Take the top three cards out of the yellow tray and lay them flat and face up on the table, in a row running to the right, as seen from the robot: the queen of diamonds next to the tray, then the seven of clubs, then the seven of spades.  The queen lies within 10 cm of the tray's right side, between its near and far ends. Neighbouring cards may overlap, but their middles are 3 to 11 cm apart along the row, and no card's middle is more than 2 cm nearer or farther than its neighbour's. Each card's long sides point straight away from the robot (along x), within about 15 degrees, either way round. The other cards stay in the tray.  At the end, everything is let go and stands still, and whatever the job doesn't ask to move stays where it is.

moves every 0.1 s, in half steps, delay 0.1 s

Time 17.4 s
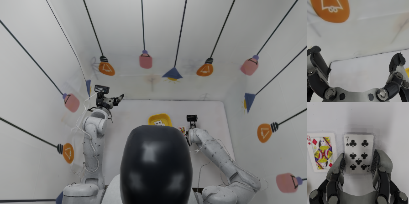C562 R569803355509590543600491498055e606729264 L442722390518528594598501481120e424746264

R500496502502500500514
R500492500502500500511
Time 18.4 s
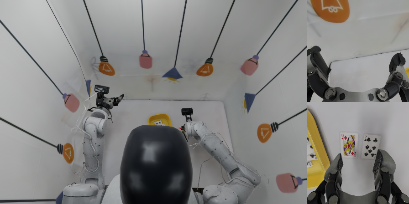C562 R552782358500592539600496509065e603727274 L442722390518528594598501481120e424746264

R370504525493478509500
R368504525493478511500
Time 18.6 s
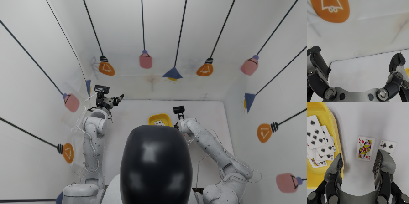C562 R538783360494593536599500517065e596729280 L442722390518528594598501481120e424746264

R370504527493480511500
R374504525493480511500e425490562
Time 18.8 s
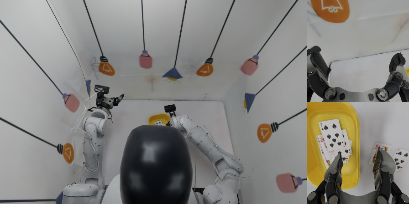C562 R525784363488593533597504524065e588730286 L442722390518528594598501481120e424746264

R401502518495484506500e444484551
R433500516496488502500
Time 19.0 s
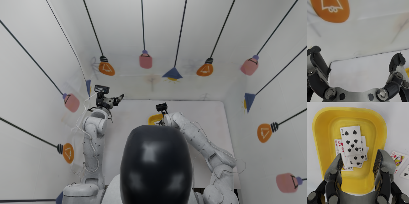C562 R514784365483594530595508530065e582729291 L442722390518528594598501481120e424746264

R467500509498494502500
R488498503
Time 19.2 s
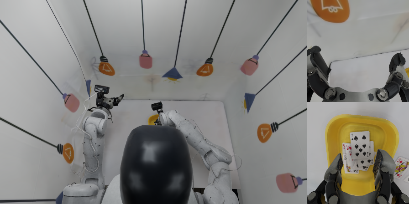C562 R509784366481594529594509532065e578729293 L442722390518528594598501481120e424746264

hold
hold
